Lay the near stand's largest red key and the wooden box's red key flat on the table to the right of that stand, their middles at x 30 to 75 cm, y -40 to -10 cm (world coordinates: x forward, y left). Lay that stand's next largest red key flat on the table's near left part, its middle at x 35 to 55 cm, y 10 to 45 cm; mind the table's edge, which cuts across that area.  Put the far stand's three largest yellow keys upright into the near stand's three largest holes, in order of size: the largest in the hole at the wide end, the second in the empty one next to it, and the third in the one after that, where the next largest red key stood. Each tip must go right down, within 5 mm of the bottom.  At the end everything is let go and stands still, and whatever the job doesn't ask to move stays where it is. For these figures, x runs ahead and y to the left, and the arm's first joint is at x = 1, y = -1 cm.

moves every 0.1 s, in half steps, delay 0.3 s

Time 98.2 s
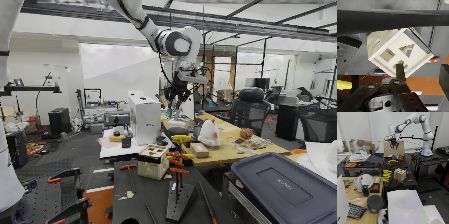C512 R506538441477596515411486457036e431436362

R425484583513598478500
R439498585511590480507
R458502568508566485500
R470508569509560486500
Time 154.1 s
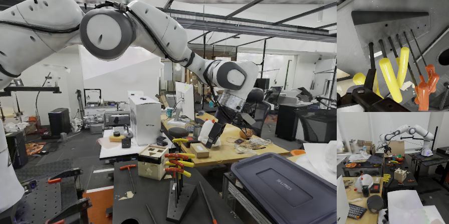C512 R541571401462592499455481413086e459476363

R496498501
R496498501
R496496501
R496496499
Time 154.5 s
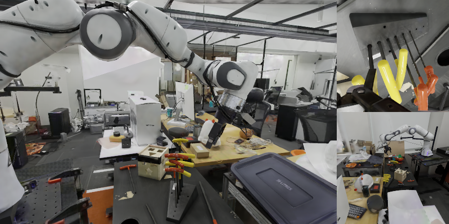C512 R541571401462593498455480413086e459476363

hold
hold
hold
hold
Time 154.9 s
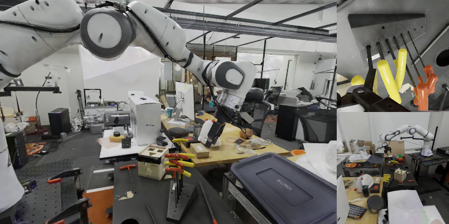C512 R541571401463593496454478414086e458476364

R501502502
R503502503
R503502503
R503502503
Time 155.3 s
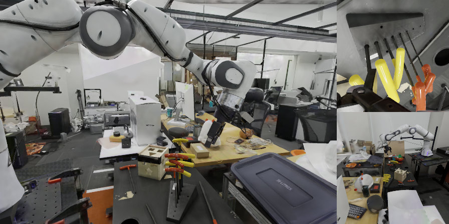C512 R540571401462592496454478414086e458475364

R503502503
R503502503
R503502503
R503502503
R503502503
R501502502
R501502502
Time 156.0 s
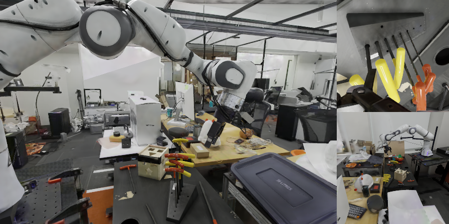C512 R540571401462592497454478414086e458475364

hold
hold
hold
hold
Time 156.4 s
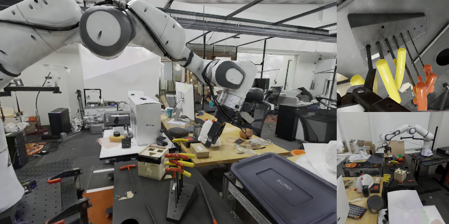C512 R540571401462593497454478414086e458475364

done
